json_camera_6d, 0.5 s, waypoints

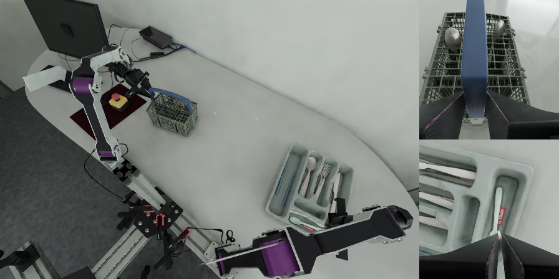R 390 293 614, 6 44 90, -25 88 -41, 4. L -283 -217 903, 66 59 46, -37 79 -49, 16. Camera 816, -1 -52 -85
{"right": {"position": [0.390, 0.293, 0.614], "rotation": [0.967, 0.197, -0.162, -0.248, 0.878, -0.410], "gripper": 0.004}, "left": {"position": [-0.283, -0.217, 0.903], "rotation": [0.653, -0.149, -0.743, -0.371, 0.791, -0.486], "gripper": 0.016}}

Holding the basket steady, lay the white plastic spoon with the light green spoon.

{"right": {"position": [0.402, 0.301, 0.615], "rotation": [0.965, 0.215, -0.149, -0.257, 0.878, -0.405], "gripper": 0.000}, "left": {"position": [-0.282, -0.218, 0.903], "rotation": [0.650, -0.149, -0.745, -0.373, 0.792, -0.484], "gripper": 0.056}}
